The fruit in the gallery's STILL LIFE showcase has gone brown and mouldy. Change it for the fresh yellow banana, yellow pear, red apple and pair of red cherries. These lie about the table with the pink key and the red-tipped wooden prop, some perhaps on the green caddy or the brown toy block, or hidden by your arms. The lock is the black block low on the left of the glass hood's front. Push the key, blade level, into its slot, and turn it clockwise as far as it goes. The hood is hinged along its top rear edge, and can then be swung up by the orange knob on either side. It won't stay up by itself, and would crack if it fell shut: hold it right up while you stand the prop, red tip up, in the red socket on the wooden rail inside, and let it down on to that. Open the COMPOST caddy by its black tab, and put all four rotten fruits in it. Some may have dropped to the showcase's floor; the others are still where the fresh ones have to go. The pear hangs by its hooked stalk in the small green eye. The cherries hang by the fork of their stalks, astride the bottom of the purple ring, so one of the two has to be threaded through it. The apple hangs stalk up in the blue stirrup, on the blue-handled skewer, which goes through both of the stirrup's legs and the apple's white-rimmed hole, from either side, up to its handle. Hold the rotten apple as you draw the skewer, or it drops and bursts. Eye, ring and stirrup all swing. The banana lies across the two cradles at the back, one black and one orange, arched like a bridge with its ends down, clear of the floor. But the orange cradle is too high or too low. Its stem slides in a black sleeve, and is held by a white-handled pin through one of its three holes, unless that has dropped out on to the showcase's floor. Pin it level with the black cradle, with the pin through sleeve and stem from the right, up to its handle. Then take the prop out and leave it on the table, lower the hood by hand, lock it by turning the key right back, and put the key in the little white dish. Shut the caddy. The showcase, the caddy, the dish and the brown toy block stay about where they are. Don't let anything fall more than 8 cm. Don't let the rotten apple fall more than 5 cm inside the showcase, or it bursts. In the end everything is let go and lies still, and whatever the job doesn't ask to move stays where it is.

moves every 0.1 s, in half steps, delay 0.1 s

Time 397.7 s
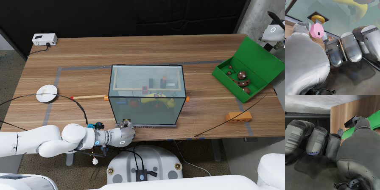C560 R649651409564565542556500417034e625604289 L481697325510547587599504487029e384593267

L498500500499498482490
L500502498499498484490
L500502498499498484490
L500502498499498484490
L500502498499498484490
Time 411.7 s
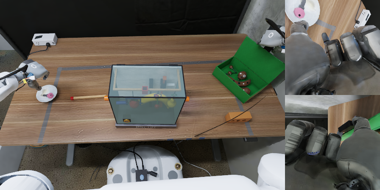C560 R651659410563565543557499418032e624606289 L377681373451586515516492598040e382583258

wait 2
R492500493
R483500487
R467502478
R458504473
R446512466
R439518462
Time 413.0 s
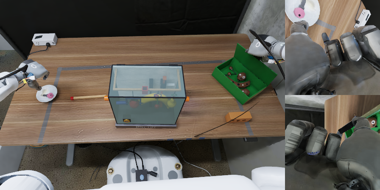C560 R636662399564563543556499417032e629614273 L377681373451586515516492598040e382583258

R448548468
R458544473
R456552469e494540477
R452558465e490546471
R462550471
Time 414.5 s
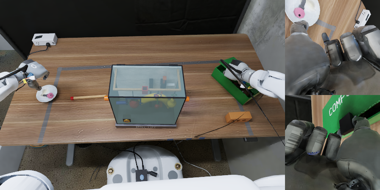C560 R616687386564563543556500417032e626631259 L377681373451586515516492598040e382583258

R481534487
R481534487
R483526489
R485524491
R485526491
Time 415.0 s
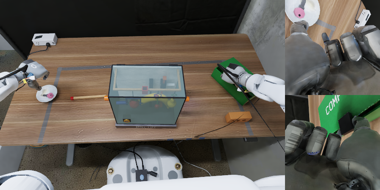C560 R615690385564563543556499417032e625633258 L377681373451586515516492598040e382583258

R485528491
R485528491e500500498
R485528491e500500498
R487522491
R486516493
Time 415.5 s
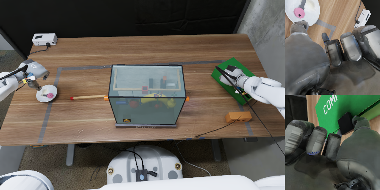C560 R614694384564563543556500417032e625633257 L377681373451586515516492598040e382583258

R488512493
R488512493
R488512493
R488510493
R490510495
R492506495
R494504498
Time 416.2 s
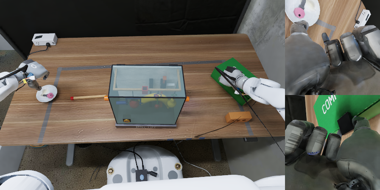C560 R613695384564564543556499417032e625633257 L377681373451586515516492598040e382583258

R496502500
hold
hold
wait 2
R500498500500500500527
R500498500500500500527
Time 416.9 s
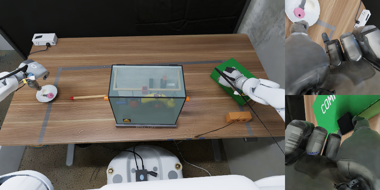C560 R613696383563565543557499418032e625633257 L377681373451586515516492598040e382583258

R500498500500500500522
R510496503
R508496503
R508496503
R506498502
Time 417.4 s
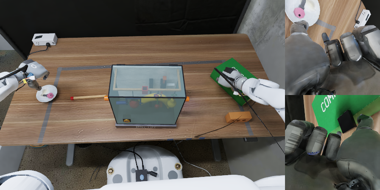C560 R612696383563565543557499418053e625633257 L377681373451586515516492598040e382583258

R504498502
hold
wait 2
R489488491
R477476484
R467470480
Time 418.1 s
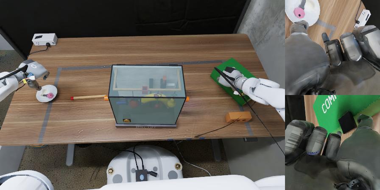C560 R611694383563565543556499417053e625633256 L377681373451586515516492598040e382583258

R466472476
R469464480
R475458482
R488434493
R496416498
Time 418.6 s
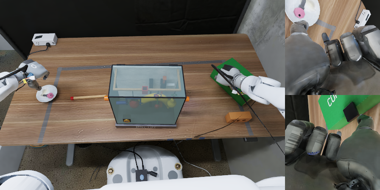C560 R605684378563565542556499417053e626632254 L377681373451586515516492598040e382583258

R502438504
R500474504e508484503
Re504490498
R496504498
R496504498
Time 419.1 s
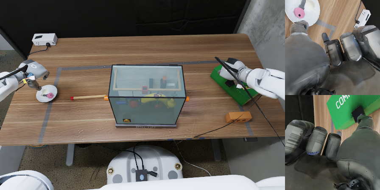C560 R605675378563564543556499417053e628628255 L377681373451586515516492598040e382583258

hold
hold
hold
hold
hold
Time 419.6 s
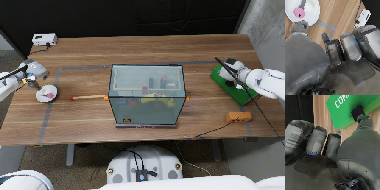C560 R605675378563565543557499418053e628628255 L377681373451586515516492598040e382583258

hold
hold
hold
hold
hold
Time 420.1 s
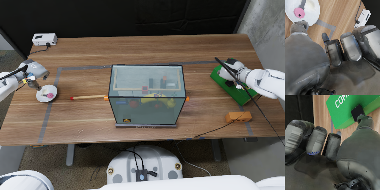C560 R605675378563565543557499418053e628628255 L377681373451586515516492598040e382583258

hold
hold
hold
hold
hold
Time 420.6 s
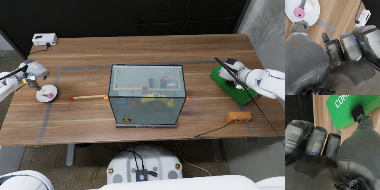C560 R605675378563565543557499418053e628628255 L377681373451586515516492598040e382583258

done
